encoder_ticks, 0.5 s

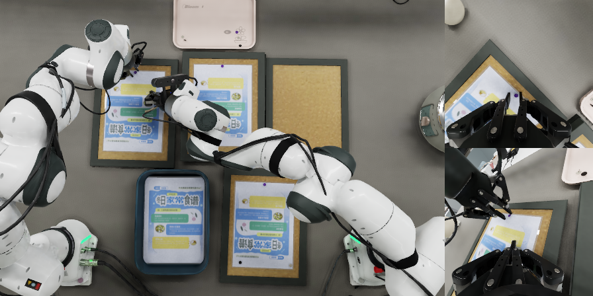R joints 50 78 6 -52 -21 175 58, 518 247 28, 39 59 -70, 31 -81 -50, 0. L joints -25 36 7 -108 -8 143 -59, 602 317 33, 1 -1 -100, 71 -71 1, 26. Camera 209 -1 1267, 9 0 -100, 0 -100 0
2620,2937,2120,1460,1813,4035,2713,0,1761,2455,2126,822,1960,3677,1380,26

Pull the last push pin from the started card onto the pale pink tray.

2621,2953,2121,1476,1814,4030,2710,0,1754,2458,2130,828,1965,3670,1372,26
